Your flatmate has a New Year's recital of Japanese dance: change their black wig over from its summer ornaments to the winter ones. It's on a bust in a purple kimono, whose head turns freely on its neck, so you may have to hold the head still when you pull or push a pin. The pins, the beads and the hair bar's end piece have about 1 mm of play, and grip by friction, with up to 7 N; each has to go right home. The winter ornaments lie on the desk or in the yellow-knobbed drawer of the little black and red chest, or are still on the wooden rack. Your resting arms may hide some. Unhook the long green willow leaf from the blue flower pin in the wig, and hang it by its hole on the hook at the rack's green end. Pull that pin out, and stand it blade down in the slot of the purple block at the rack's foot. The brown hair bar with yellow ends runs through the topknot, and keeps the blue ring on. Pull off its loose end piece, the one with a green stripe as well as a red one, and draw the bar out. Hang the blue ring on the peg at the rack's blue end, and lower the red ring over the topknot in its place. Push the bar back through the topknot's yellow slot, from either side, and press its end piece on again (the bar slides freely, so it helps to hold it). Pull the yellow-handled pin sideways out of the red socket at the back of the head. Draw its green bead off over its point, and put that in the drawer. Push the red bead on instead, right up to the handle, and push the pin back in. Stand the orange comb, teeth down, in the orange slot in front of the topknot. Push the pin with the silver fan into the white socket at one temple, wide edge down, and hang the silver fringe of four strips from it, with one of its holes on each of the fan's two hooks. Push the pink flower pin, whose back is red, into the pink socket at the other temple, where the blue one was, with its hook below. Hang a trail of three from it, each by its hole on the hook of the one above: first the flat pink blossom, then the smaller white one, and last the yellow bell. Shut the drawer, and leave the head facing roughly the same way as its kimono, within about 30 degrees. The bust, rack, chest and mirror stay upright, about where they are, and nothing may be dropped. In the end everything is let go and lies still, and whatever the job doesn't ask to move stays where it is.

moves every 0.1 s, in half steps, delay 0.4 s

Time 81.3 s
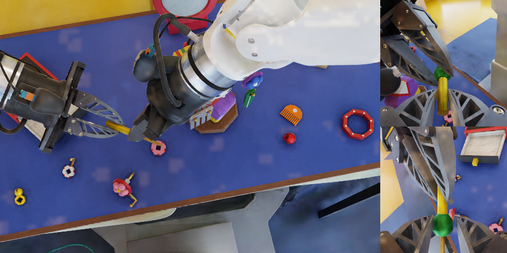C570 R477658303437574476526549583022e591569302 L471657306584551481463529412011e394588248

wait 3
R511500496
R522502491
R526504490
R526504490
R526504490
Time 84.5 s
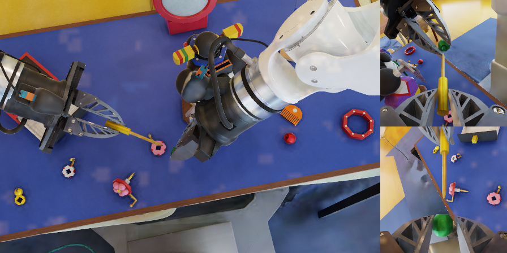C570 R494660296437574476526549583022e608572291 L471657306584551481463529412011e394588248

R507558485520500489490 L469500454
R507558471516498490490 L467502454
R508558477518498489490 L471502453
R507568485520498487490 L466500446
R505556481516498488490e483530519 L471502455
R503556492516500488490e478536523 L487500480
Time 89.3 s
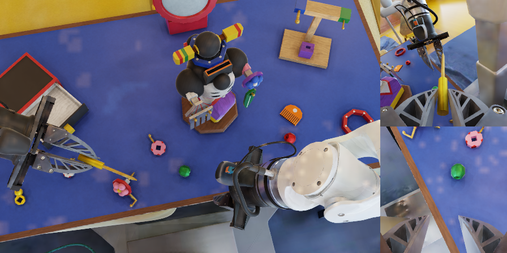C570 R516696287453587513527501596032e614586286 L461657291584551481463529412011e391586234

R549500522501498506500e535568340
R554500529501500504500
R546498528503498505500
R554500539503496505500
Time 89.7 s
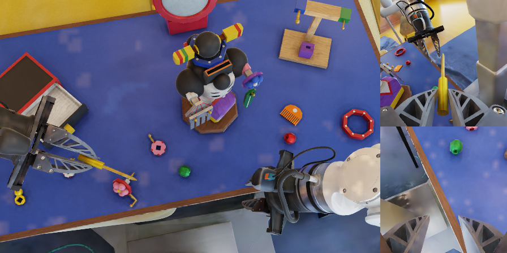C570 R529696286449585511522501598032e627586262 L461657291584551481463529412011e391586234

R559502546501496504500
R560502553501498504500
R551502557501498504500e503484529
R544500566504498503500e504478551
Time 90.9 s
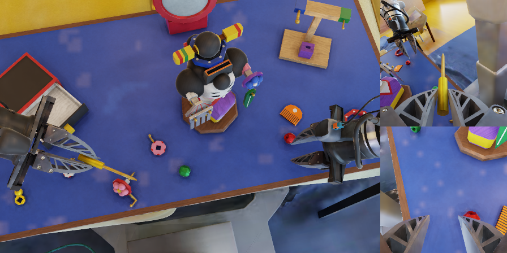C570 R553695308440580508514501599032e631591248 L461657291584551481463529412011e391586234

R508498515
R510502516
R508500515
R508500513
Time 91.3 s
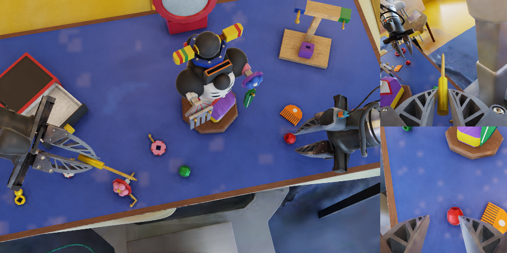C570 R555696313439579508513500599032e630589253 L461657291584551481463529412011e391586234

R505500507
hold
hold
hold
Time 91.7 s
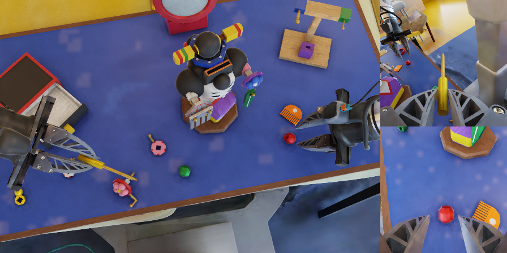C570 R556695316439579508513500599032e630588255 L461657291584551481463529412011e391586234

R495516503500498500500
R489526502
R494526499
R494520499
R492516501
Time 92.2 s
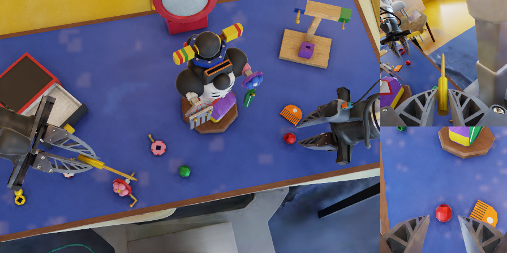C570 R556696317439579508513500599032e629588257 L461657291584551481463529412011e391586234

R492516499
R496510499
R496510499
R493510503
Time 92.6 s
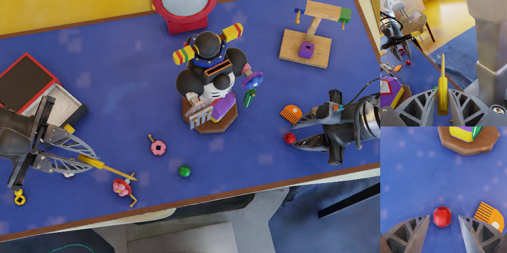C570 R554700317439579507512500599032e627586264 L461657291584551481463529412011e391586234

R492512501
R494508501
R498504502498500498468
R499500504500500498468
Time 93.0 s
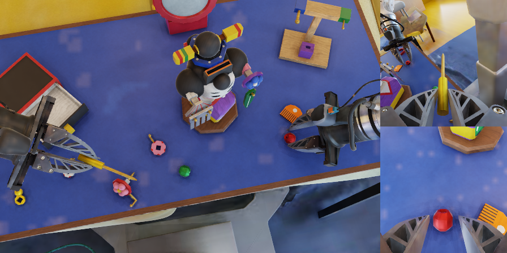C570 R553703317439579507512501599032e626586267 L461657291584551481463529412011e391586234

R499500504500500500479
R500500502500500500479
R500500502500500500479
hold
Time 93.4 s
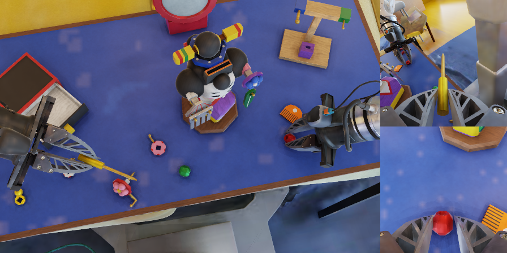C570 R552704317439579506512501599022e625585270 L461657291584551481463529412011e391586234

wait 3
R498474498 L525496510509506510490
R496450497 L547492520515512519490
R469444489494500501490 L556486519517514517490
R449452477486500500490 L544490515515512517490
R443456474486498502490 L538492512512510514490
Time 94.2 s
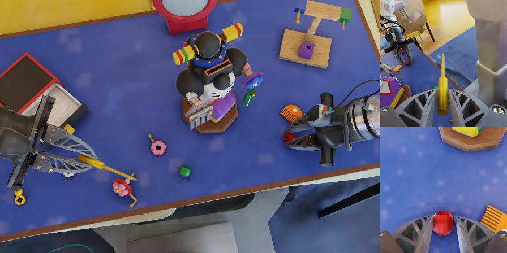C570 R552703317440579506512502599022e625585269 L461657292583552481462529412011e391586234

R444460472486498502490 L540490515512510514490
R442464470484500499490 L538492514514510514490
R440462468482500499490 L538490514514510514490
R462476482490498500490 L523494508507506509490
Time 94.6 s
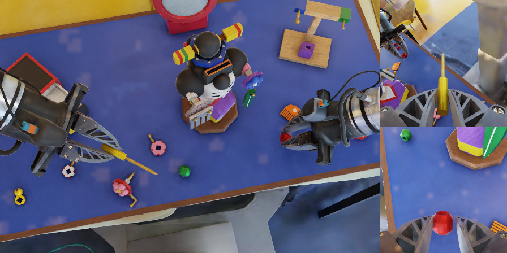C570 R546694313440580501513509599022e627584265 L471656296574565481451532419011e392584238

R462476484492498501490e493502515 L510496502
R452470474484500499490e488500522
R441464466482498501490
R465478478490498500490
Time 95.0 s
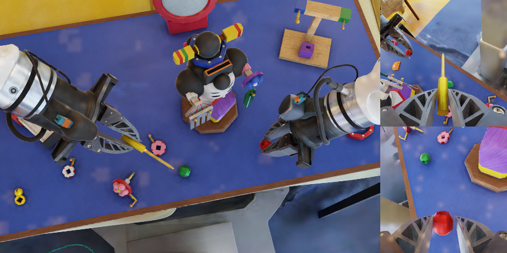C570 R536687307441580491513521597022e624582270 L478654299566573483443533425011e393581243

R465478480490500498490
R452472472484500497490
R443464466484498499490
R467480480490500500490
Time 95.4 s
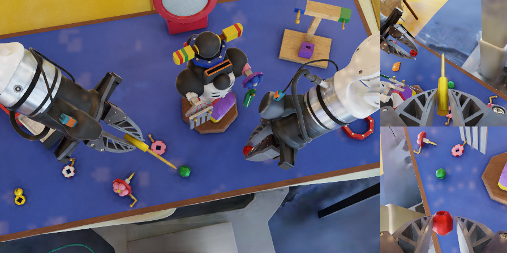C570 R527681302441579483513531594022e622581275 L479654299565574482443533425011e393581244

R465480480490500500490
R454472472484500499490
R448466471484498499490
R467480480490500498490e485508520
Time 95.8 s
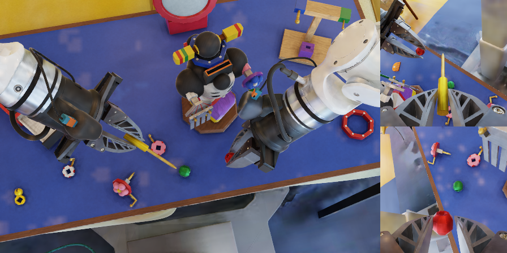C570 R518676297442577475514540591022e618579281 L479654299565574482443533425011e393581244

R472484485492500499490e489512514
R470482483490500500490
R472484487492500501490
R480488489494500499490
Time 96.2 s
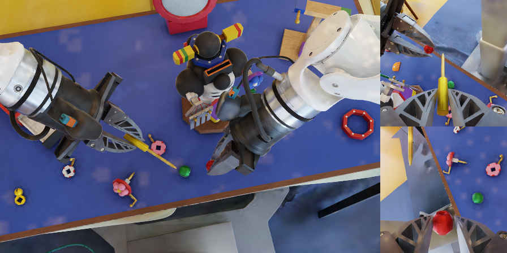C570 R509671292443575467515549586022e613577287 L479654299565574483443533425011e393581244

R486490489494500499490
R487492492
R488494496496500499490
R489494494
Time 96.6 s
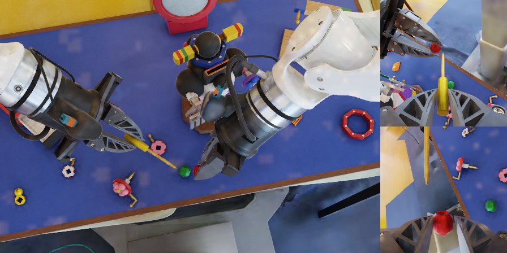C570 R503667289443573462515554583022e610579290 L479654299565574483443533425011e393581244

R489494494496500499490
R489494492
R492496497
hold
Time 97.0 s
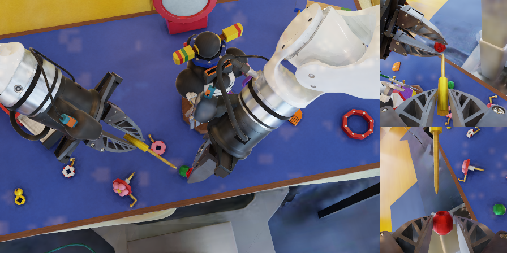C570 R501666287443572460515557581022e608578292 L479654299565574483443533425011e393581244

hold
hold
hold
R493496503496498501490
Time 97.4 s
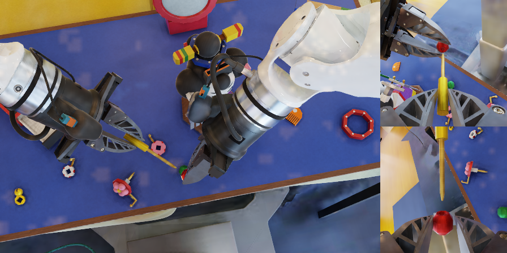C570 R499665287443571459516558580022e607578293 L479654299565574483443533425011e393581244

R487492508494496501490
R490496511
R492496509
R491496507
R491496505
R491496507e484486510
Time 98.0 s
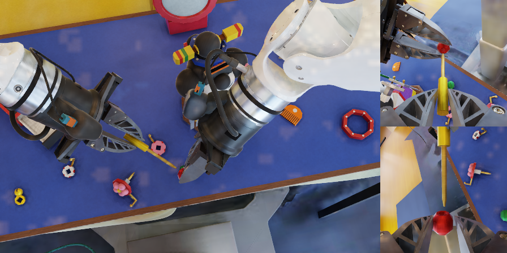C570 R497664287444570456514560579022e605578295 L479654299565574483443533425011e393581244

R489496508e482484511
R493494507
R497498504
hold
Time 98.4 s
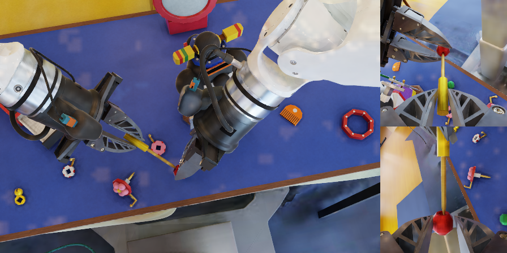C570 R495663288444570456514561578022e603577296 L479654299565574482442533425011e393581244

hold
hold
R489494506
R480488511498500500490
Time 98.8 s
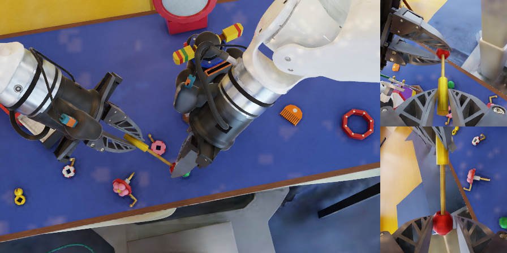C570 R494662289444570456514560579022e601575297 L479654299565574482442533425011e393581244

R475486514
R473484516
R473484516499502504490
R475486514
R485492508
R489492506e485486506
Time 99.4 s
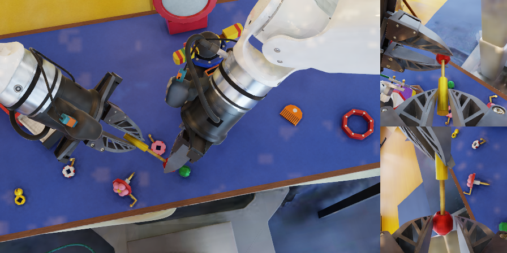C570 R491661291444570455514561578022e598575299 L479654299565574483442533425011e393581244

R487492508e483484505
R491494507
R491494507
R489492508
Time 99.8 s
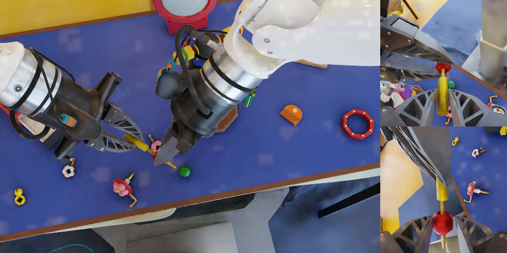C570 R487659293443569455514562577022e595574301 L479654299565574483442533425011e393581244

R491494507
R491494507
R489492508
R491494507e487486504
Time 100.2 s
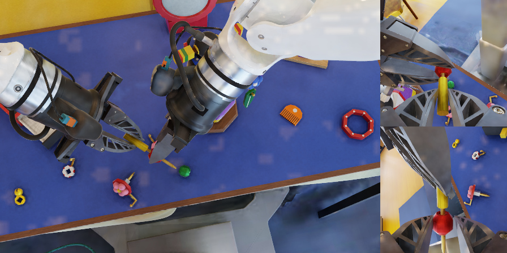C570 R485658294443569455514562577022e593572302 L478654299565574483442533425011e393581244

R493494503e492486501
R495494503
R495494503
R493494503
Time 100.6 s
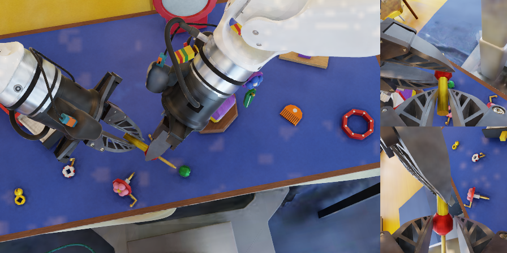C570 R484658294444569455514562577022e591572302 L478654299565574483442533425011e393581244

R493494503
R495494503
R495494503
R493494503
R495494503
R495494503
R495494503
R495496503
R495496503
R498496500
R502498498
R502498498502500502514
R500500500500500500512
R502500500500500500509
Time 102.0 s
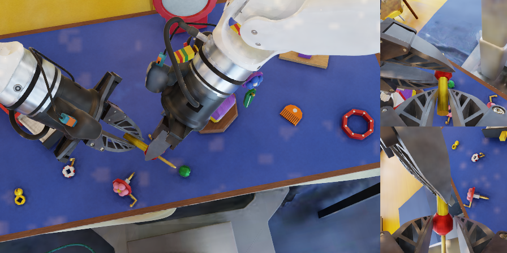C570 R484657294444569455514562577022e590570303 L478654299565574483443533425011e393581244

R504504499
R504504499
R504504499
R512496504
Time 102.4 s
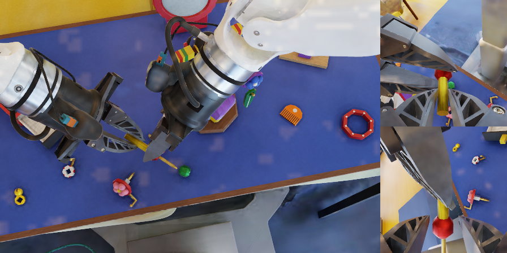C570 R484657295442569456514562578032e591570302 L479654299566573482442533425011e393581244

R517486509
R525472520
R532464528502498500500
R533462544512496504500 L471498505499490496490
R534462552517496509500 L443498513495482493490
R534462552516494511500 L430498517491478492490
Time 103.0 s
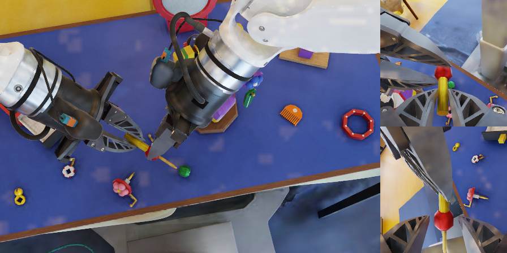C570 R486655296443569455513562578032e593569301 L479654299565574483443533425011e393581244

R534462552516494511506 L446498517491478490490
R534462554519494509506 L458502519493476491490
R534462554519494509500 L462502520493478491490
R519478532511496506500 L478500513497486495490
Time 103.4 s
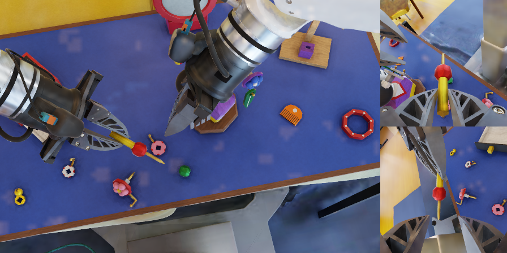C570 R493647304441570459508556583032e598566297 L471654300569571486449533420011e392582239

R521480532511498506500 L489504514497486495490
R529472543516494511500 L498504522493482491490
R535464557518494511500 L493506527491478490490
R535478558520492511508 L503508533491476490490
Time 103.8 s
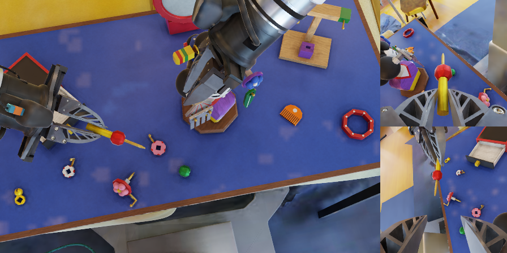C570 R499639314439570464500545589037e603564293 L463654304575566493464532412011e391584235

R534490566526490514508 L512508538491472490490
R525498547517494509500 L510508526493480493490
R517520541515496509505 L514508525493482491490
R516536549522492514505 L520510536492476489490
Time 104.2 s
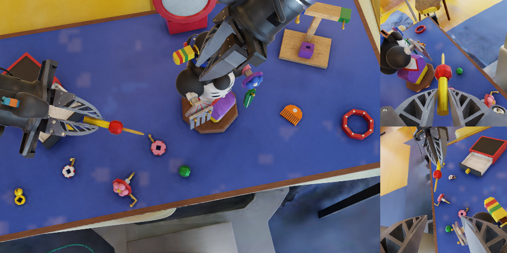C570 R505633323435570469492534594039e605564290 L462655308579562501478529407011e391585234

R516532539515494509500 L516508525493482493490
R514536537515494509505 L516508523493482493490
R513546545522492512505e500540510 L521508534491476490490
R514544539517494509500e500538510 L518508525493482493490
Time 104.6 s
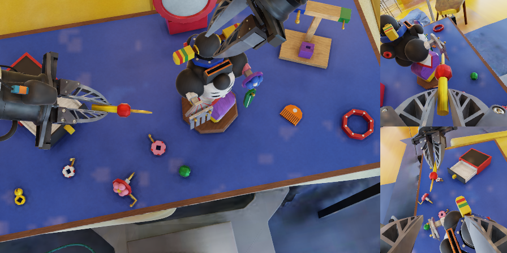C570 R509634333430568476483517597047e606566290 L465656315582556511496525403011e391586235

R505518519505498505500 L519508530493480491490
R499504504 L524510540490472488490
L517510521493484493490
L515506517495486493490
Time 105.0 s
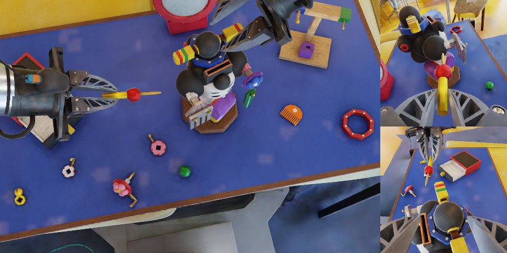C570 R512642342427565481477502597053e607572292 L468658322583552521512519403011e391587236

L515506529493480491490
L518508523493482493490
L512504512495490495490
L511502510497492495490e502494511
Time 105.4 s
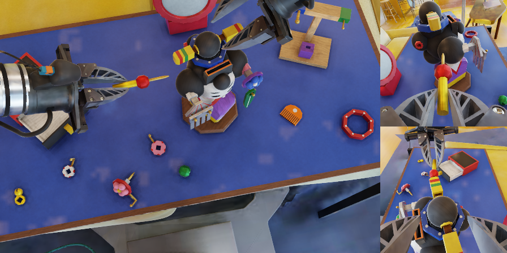C570 R513644343426565482476500597053e606573292 L472660328582549531528513405011e392587238

L508504513497490495490
L510504512497492495490
L508502511496492497490
L508504511496492497490
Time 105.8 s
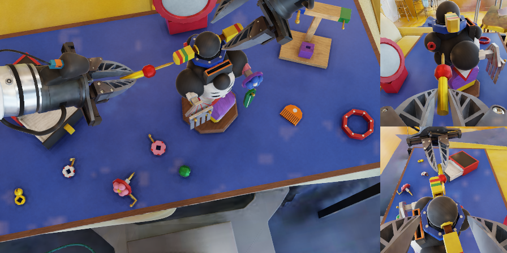C570 R513644343426565482476500597053e606573293 L474661332580546538539508408011e392588240

L510502512497492495490
L508502511499492496490
L505500507
L504498501
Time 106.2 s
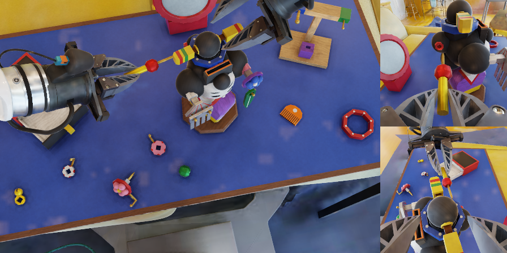C570 R513644343426565482476500597053e606574293 L476662335579545542545504411011e392588241

L502496500
L502496500
hold
hold
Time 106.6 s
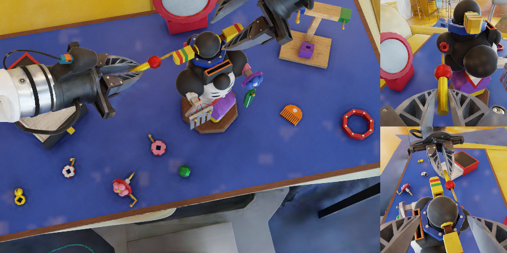C570 R513644343426565482476500597053e606574293 L477663337578544545549502413011e393588242

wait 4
R488510498
R481516495
R483516491500496500500
R487512494
R486512498
R488510498
R492506497
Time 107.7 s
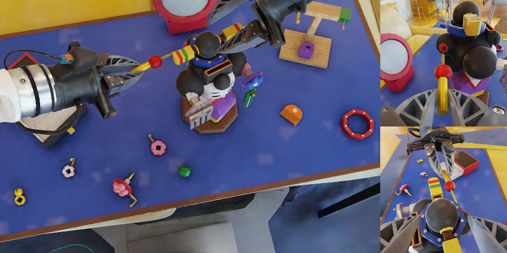C570 R510646343426565481476500597053e605574293 L477663337578544545549502413011e392588242

R492506497
R490508496
R490510496
R492508497
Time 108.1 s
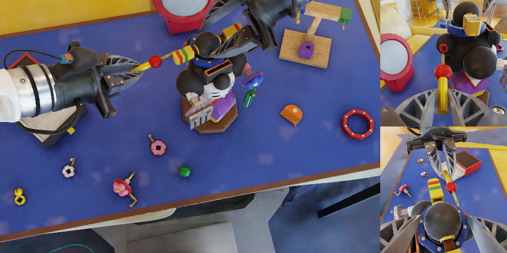C570 R508648342426565481475500597053e604575295 L477662337578544545549503413011e392588242

R496504499500500500460
R498500500500500500460
R500500500500500500460
R500500500500500500460
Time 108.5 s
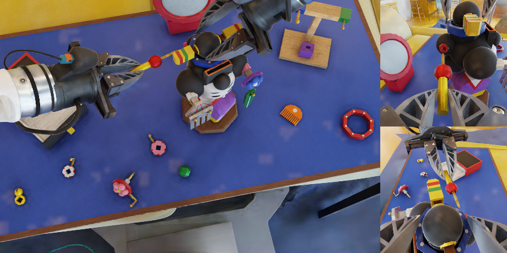C570 R506650341426565481475500597053e603575295 L477662337578544545549503413011e392588242

R500500500500500500460
hold
hold
hold
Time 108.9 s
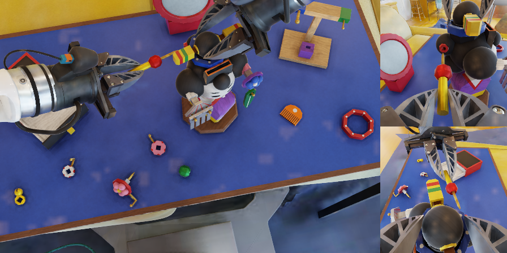C570 R506650341426565481475500597045e603575295 L477662337578544545549503413011e393588242

hold
L506500503
L513498506499500504490
L519500505
L519498505
L513502504
L512502504
L513502504
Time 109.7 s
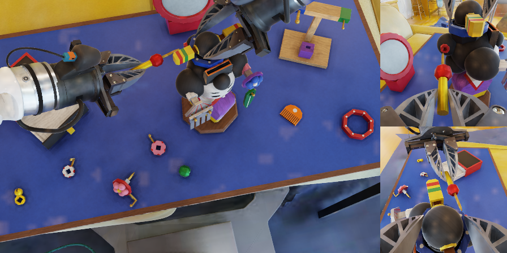C570 R506650341426565481475500597045e603575295 L478662338577545545549503413011e393588243

L512502504
L508502503
hold
hold
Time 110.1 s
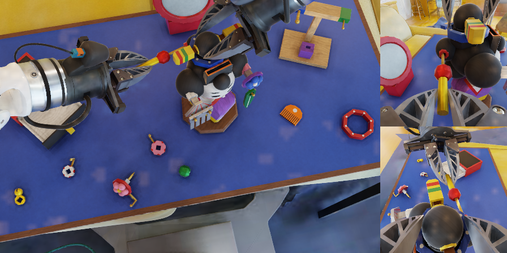C570 R506650341426565481475500597045e603575295 L481662339577545545549503413011e393588245

hold
hold
L506502503
L510502504
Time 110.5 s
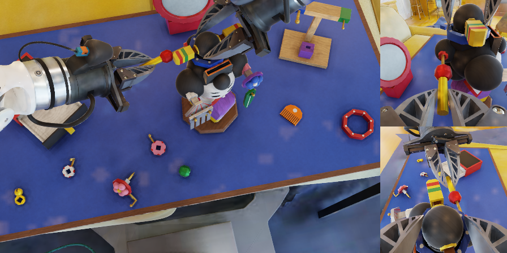C570 R506650341426565481475500597045e603575295 L482662339577545545549503413011e394588246

L511500506
L511500506
L511500506
L511500506
L513500508
L513500508
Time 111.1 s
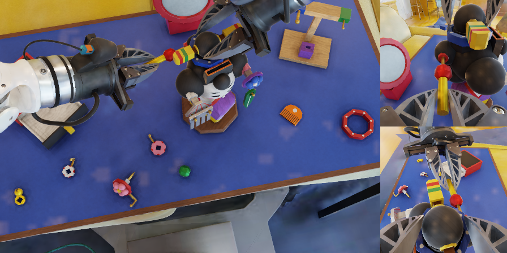C570 R506650341426565481475500597045e603575295 L484662340577545545549503413011e394588248

L507500505
L504498503
L504498501
hold
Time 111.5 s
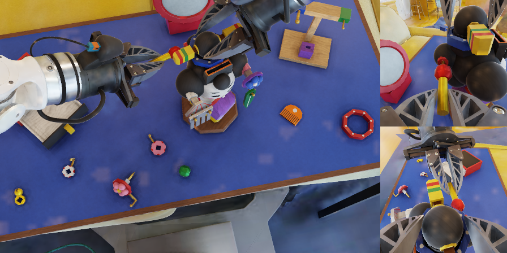C570 R506650341426565481475500597045e603575295 L486662342577545545549503413011e395588250

L504498501
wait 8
L502498500
L500498498
L500498498500500500516
L500498500500500500516
L500498500500500500512
hold
hold
hold
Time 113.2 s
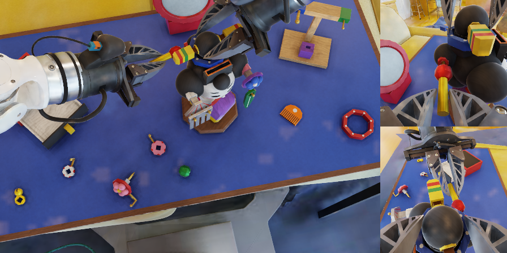C570 R506650341426565481475500597045e603575295 L486662342577545545549503413019e395588250

hold
R500500502500500500514 L489496492
R500500502500500500510 L480490487
R500500502500500500507 L466488472499504504500
L458488459499508506500
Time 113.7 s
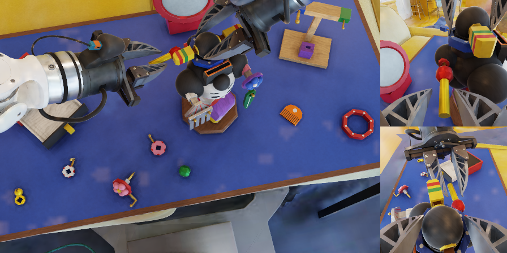C570 R505650341426565481475500597045e603575295 L487662342577545545549503413025e395588249

R510494504 L466506448498516510500
R517486505 L480526440497526516500
R517486507 L489524456496520513500
R528474505501502504500 L486524459498518514500
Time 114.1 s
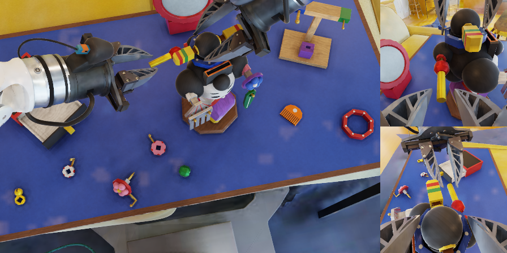C570 R505650341426565481475500597054e603575296 L481660337577547543547504412025e393587245

R543460499498500510500 L485530443497524516500
R536466502499500508500 L487524455496518512500
R535466496498502514500 L490520462498516512500
R543456483496502524500 L489524456498520514500
